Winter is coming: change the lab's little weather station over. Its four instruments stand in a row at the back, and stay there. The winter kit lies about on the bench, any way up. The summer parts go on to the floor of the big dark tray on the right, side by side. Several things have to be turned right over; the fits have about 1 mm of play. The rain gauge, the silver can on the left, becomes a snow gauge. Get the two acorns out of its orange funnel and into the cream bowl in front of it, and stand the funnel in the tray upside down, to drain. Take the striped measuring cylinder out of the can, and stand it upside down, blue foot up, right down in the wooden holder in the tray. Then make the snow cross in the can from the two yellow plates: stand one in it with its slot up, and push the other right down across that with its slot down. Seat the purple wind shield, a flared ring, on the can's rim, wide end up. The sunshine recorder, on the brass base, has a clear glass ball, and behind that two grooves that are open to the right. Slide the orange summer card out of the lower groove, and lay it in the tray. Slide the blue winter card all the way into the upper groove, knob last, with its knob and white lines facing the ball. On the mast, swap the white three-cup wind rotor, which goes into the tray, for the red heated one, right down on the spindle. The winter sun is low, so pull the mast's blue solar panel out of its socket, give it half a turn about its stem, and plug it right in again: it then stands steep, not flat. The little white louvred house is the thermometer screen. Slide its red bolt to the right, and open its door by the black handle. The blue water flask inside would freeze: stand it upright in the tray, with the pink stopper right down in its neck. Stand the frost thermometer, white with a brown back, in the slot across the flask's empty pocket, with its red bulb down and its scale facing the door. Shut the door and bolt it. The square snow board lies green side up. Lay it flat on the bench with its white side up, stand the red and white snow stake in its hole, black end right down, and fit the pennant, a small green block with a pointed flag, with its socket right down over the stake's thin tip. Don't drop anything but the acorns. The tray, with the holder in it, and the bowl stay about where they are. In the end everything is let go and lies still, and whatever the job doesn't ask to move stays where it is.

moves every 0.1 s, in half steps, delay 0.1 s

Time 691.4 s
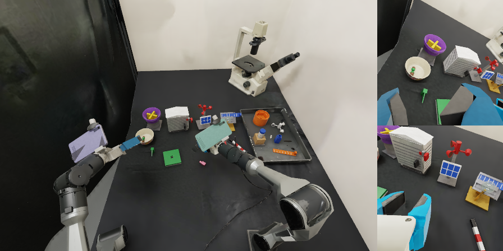C549 R519692385463563568585493552040 L438648359517546587587452508126

R523540421481472490500
R521538418480470493500
R520534420483472494500
R513532424484472495500
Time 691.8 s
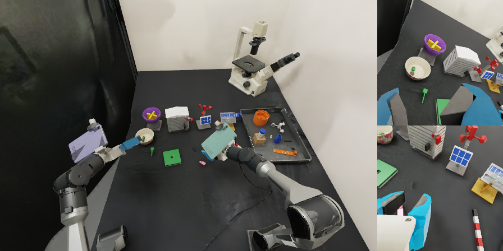C549 R524697373458571556576493565040 L438648359517546587587452508126

R506528433486476499500
R502524442488478500500
R500518454489484501500
R494516464492486502500
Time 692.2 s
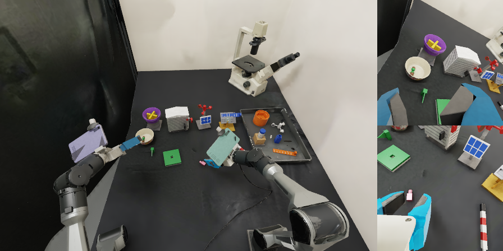C549 R526700364453575546566496575040 L438648359517546587587452508126

R491518471493488504500
R490518474493488504500
R488518475493490504500
R487522480490492503500
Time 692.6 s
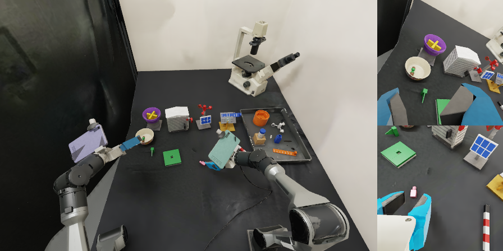C549 R526701361450575543562496578040 L438648359517546587587452508126

R484526484490494503500
R483526489490496503500
R484520493493496504500
R489514492495498503500
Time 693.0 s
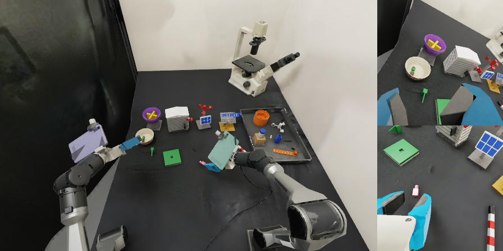C549 R525704360449576540560498580040 L438648359517546587587452508126

R490508494
R492508493
R491508491495498503500
R491508491495498503500
R492508493
R493508492
R493508492
R492508493
R492508493
R492508493
R492508493
R492508493
